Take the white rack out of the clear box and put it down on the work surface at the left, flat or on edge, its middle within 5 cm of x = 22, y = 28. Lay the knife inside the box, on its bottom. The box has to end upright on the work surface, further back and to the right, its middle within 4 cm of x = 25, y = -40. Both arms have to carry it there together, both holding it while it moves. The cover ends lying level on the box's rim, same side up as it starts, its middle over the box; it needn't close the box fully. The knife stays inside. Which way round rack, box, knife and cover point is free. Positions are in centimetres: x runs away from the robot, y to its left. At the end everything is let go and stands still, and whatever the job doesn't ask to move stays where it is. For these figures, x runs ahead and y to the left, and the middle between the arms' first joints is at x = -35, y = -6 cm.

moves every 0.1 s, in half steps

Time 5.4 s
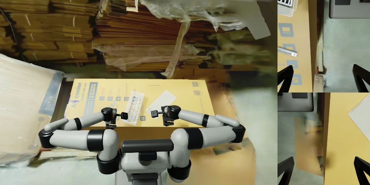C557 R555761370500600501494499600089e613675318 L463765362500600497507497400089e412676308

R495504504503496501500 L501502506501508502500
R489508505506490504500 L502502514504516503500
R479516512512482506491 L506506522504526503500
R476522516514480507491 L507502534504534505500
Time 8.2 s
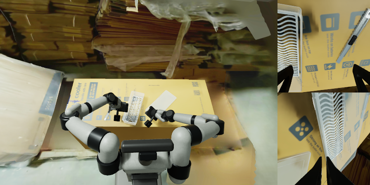C557 R521784393445574538431434529006e603695332 L471778396495597523400493506089e426682330

R487510500504490505500 L513492523504514498500
R489508501504494503493 L510492517504510498500
R490508502504492505493 L507492519504512500500
R489508501504492505500 L509494518504512498500
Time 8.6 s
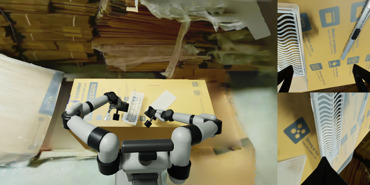C557 R519786394442572537431432523000e602697334 L472778398496597525401492515089e427683331

R491508500504492503500 L509494520504510498500
R488508499504492505500 L509494518502510499500
R490508502506494504500 L510496515502510499500
R491508500504494503500 L510494515502510499500
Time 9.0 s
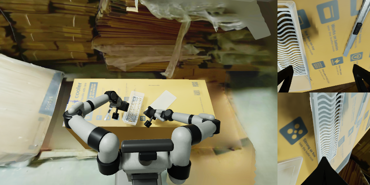C557 R518787395439570537431430518000e601699334 L472778400497597525403491522089e428684333

R494504496 L510494511502506499500
R496502497 L507494510
R498502496 L506492508
R498502496 L506492508
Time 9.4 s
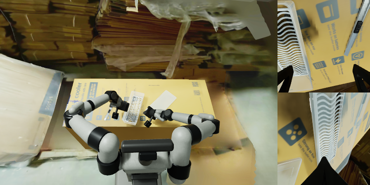C557 R517787395439570537431430517000e600699335 L473778400497597526403491524089e429684333

R498502496 L506494508
L505494506
L502496504
L501496502
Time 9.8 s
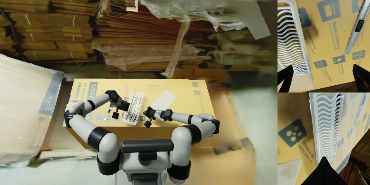C557 R517787394438569537431430517000e600699335 L473778401498597526403492524089e429684333

L501496502
hold
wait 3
R489528501 L498504501
R479550501 L500508500
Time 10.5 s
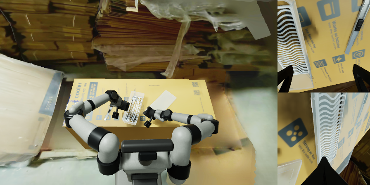C557 R516790395438570537431430516000e599701335 L473778401498597526403491524089e429684333

R471556496 L502512499
R474538497 L504512498
R479526508 L504514498
R481520511 L503518496
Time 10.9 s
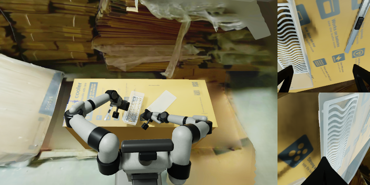C557 R512798395438570536431430517000e595708337 L473778402497596527403491524089e429684334

R481518507 L504518494
R484514503 L503518492
R491506504 L503516492
R494502505 L503520492
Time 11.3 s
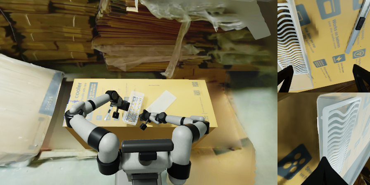C557 R509801395437570535431430517000e592711338 L473779402498596527403491524089e429685334

R493500508 L503522492499498498500
R492500506 L503524492
R494500505 L502524490
R495500504 L502522490
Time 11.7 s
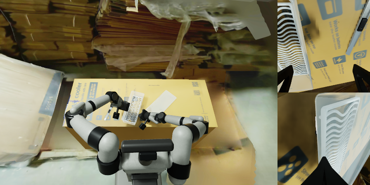C557 R508801395437569536431429516000e592712338 L474781402498596528403491523089e429686334

R496502506 L504522489
R498502505 L505520491
R500500504 L504520489
L502516490
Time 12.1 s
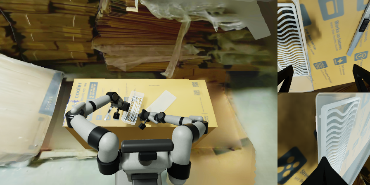C557 R507801396437569536432429516000e591712338 L474782403498596528403491523089e430687334

L502514490
L502514490
L502514490
L500512491
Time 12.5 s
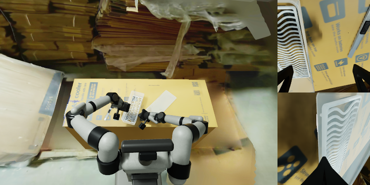C557 R507801396437569536431429517000e591712338 L474783402498596527403492523089e430687334

L500506496
hold
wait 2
L494530501
L487558502498502501500
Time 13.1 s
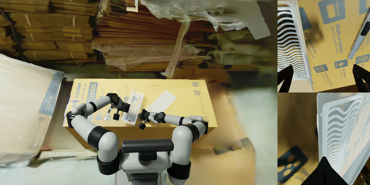C557 R507801396438569536431429517000e591712338 L474785402498596528403491523089e430688335

L488568497498504501500
L493562499
L493560503
L494550501
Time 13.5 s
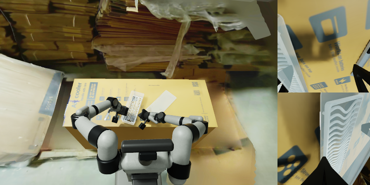C557 R507801396438569536431429517000e591712338 L470800402498596527404491525089e433696336

L499538498
L505522502
L506514504
L514508502
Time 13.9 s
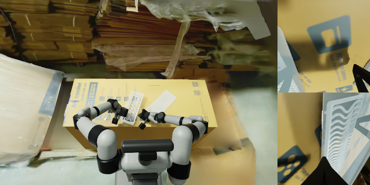C557 R507801396438569536431429517000e591712338 L470804402498596527404491525089e434699337

L521508497
L528506493
L531506492
L532506489
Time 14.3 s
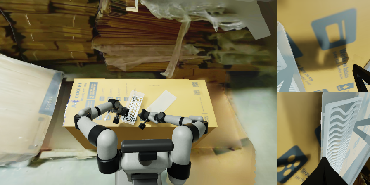C557 R507801396438569536431429517000e591712338 L472804403496596528404489524089e435700337

L531508485
L524502484
L520496486
L520486486
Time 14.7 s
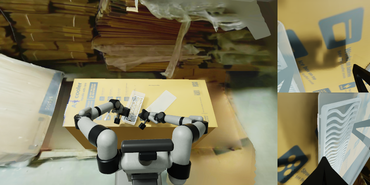C557 R508801396438569536431430517000e591712338 L473804403496596529403489524089e435700337

L521474488
L524464491
L526456499
L530456499
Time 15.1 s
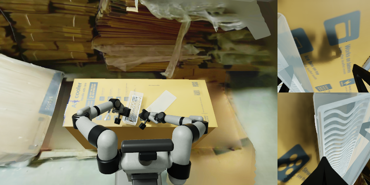C557 R508801396438570537431430517000e591712338 L475799400496596527403489523089e433697336

L534456497
L538458495
L544458495497502495500
L549462492497504495500
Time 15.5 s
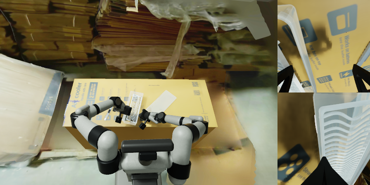C557 R508801396439570537431430517000e591712338 L476793400495596527403488522089e432694336

R496500497 L557464490499504494500
R496500497 L563468488499504494500
R496498500 L564470485499504494500
R496498500 L567478484498506492500
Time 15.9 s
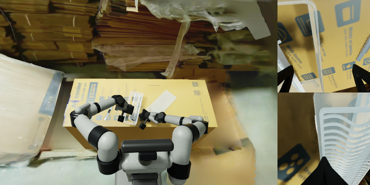C557 R508801396439570537430430517000e591712338 L482787400494596528403487522088e433691337

R497498499 L573482481498506492500
R497498499 L574488478497504493500
R496498500 L576492477496506491500
R495498498 L570498476496506491500
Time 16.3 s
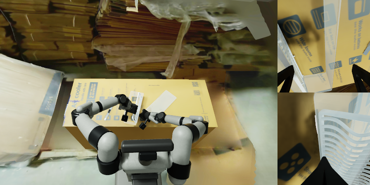C557 R509802397439570537430430517000e591712338 L490783399496596529403489523087e435690338

R495498498 L560502474497504493500
R499498498 L537502476
R510498498 L510494484
R537502494 L504482500498500501488
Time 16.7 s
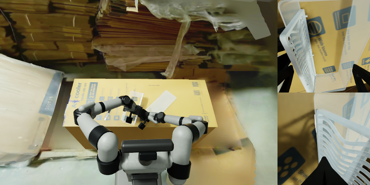C557 R507800396437568536432429516000e592712338 L497784395499596527403492525086e436691339

R556502491 L511472508498500501488
R574500489496506491500 L533476522502500495475
R574494492495510485500 L550478536507500488483
R563488497495512485500 L549488532507500486492
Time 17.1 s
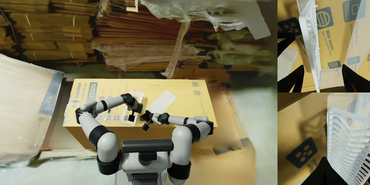C557 R514798392439571536431431519000e597707336 L503781399503596528403496525057e439691341

R550494503497512488500 L532494520502500490500
R552500502497510488500 L518498518502500495492
R548502499497510488500 L509496520503500496492
R547500500497510488500 L508494521504500498495
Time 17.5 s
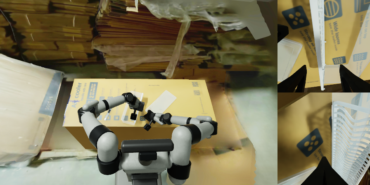C557 R519796392443573537429433523000e599703334 L506781402506595529403499525049e441693342

R543500502497508488500 L506494517
R541502503498508490500 L507494514
R537502504498508492500 L505494511
R534504502498506492500 L505496511502500499500
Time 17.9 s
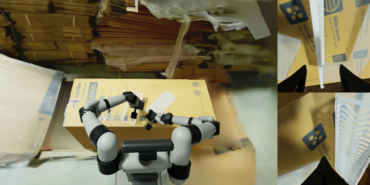C557 R522794391446576538428436526000e601701333 L507781405506595530403498524049e442693343

R534506502498506492500 L504496509
R535504503498506492500 L505494511503500496500
R534504502498506490500 L505494511
R530506503498506492500 L502496508
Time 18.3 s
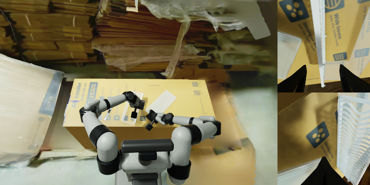C557 R524794391448577538427437528000e602700333 L507781406507595531403499525049e442694343

R526506503499506494500 L501496506
R526508503499504494500 L502494504
R525508501497504495500 L504494503
R523508502497504495500 L504494503
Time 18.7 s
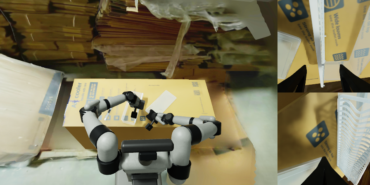C557 R524794391449577538427438528000e602699332 L507781406507595531403499524049e442694343

R524508504499504494500 L502496504
R519506502 L502496504
R512504501
R508502503
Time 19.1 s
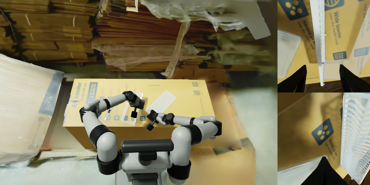C557 R526795391451578538426439529000e603699332 L507780406507595531403499524049e443694344

R504502503
hold
L500508509
L500514518503498501500
L500522513
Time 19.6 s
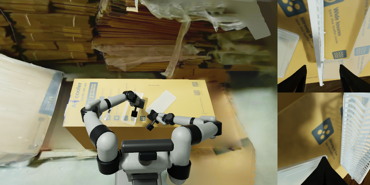C557 R526794391451578539426439529000e603699332 L507782408507594532403499524049e444695344

L501524506
L503520505
L500514504
L502510504
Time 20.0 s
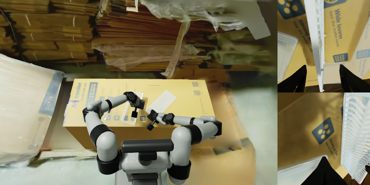C557 R527795391451578539426439529000e603699332 L508785409507594532403499524049e445697345

L500508504
L499508503
L498510501
L498512501
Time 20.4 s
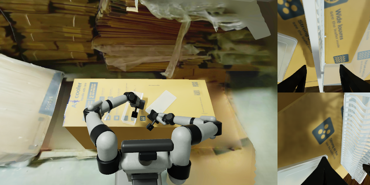C557 R527795391451578539426439529000e603699332 L508786410507594532403499524049e446698345

L498512501
L500506500502500499460
L500504500502500499460
L496504497500500500465
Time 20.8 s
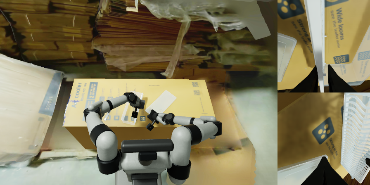C557 R527795391451578539426439529000e603699332 L508787410507594533403499524012e446698345

L496504497500500500486
L498502496500500500491
L496502497500500500491
L496504497498500501491
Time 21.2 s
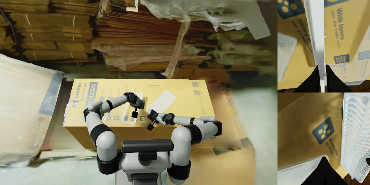C557 R527795391451578539426439529000e602699332 L508787410507594533403499524010e446698345

L496504497
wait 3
R506498522498504496500 L500492500
R514496544496510491500 L496484502
R514490566493514490500 L490462502
R507486572493512490500 L485440505
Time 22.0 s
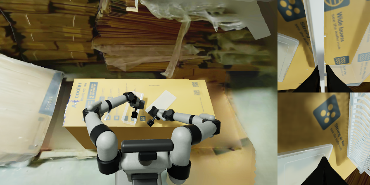C557 R531795400461583540425446538000e601699334 L508785408508595531403501524010e445697344

R509488571492512488500 L480426514
R501492539495508494500 L483448515
R500492542495508494500 L473450517
R508496554493510490500 L463442515
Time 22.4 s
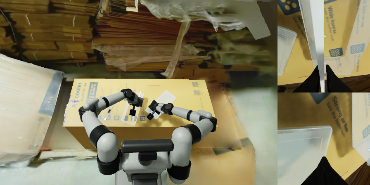C557 R535794411471587539424454546000e597699338 L504776409507595531403500524010e442691343

R511490570492514488500 L456428523
R497486546495508494500 L471444523
R494490543496506495500 L462462518504498500491
R502496552493510490500 L449472513
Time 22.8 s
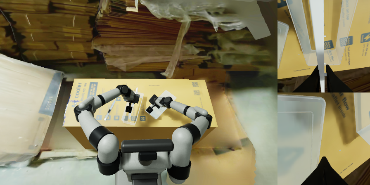C557 R538793423481591537425462554000e591700343 L497769411508595531403500524010e438685341

R513492569492514488500 L428468521503496501491
R495492540496506495500 L449470522505496502491
R491494537496504495500 L448478520505494502491
R500504542494508492500 L439486516503494501491
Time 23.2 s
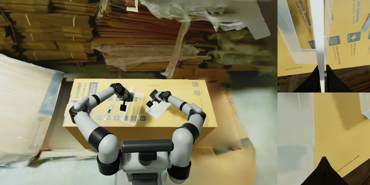C557 R541793433491593535427470562000e584701348 L486767413507595532402500521010e434683338

R502502555494510492500 L420488518503492501491
R490502531496504495500 L440488518503492501491
R486512518496500497500 L443490516503492501491
R492522517496500497500 L440492513503494501491
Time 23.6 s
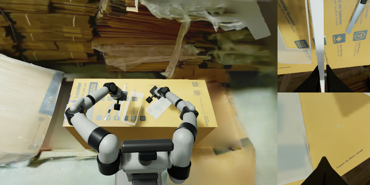C557 R543793441497594533429474566000e575703352 L474767414505594532401500516010e431681336

R496526520496504497500 L423494514503492501491
R487524506 L437494512503492501491
R479520497 L443496511503492501491
R483516497 L441498510500492500491
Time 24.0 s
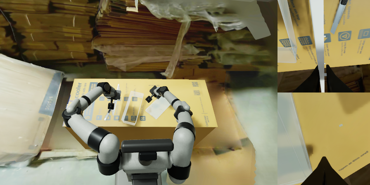C557 R544797443500595532430477568000e569705354 L462767416504594533401500512010e428680333

R490518498 L425498514500490500491
R488514497 L438498509501492502491
R485516496 L445502506501492502491
R486516498 L442502508502492499491
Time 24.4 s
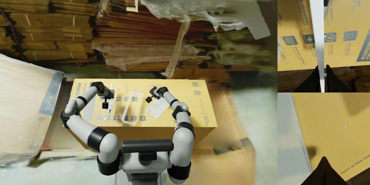C557 R544800443500595532430477568000e566707354 L450767418501594533400499506010e427680332

R488520497 L426502511502492499491
R485516496 L441500506501492502491
R484510494 L447510505501494502491
R483508497 L447518510500496500491
